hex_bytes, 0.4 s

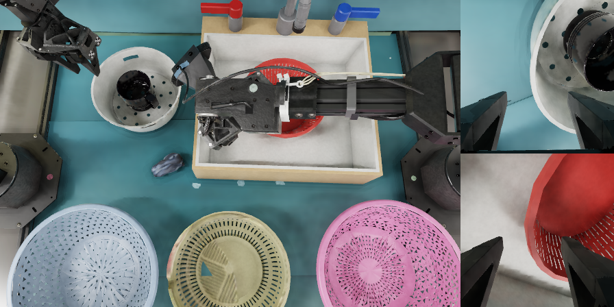R 38 572 238, 31 91 26, 70 -40 58, 45. L -298 572 351, 23 97 -7, 94 -25 -25, 47. Camera 677, 0 96 28, 100 0 0

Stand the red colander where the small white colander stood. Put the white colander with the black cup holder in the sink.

7EF7FA9018008008004848017FC8FC80080080047F
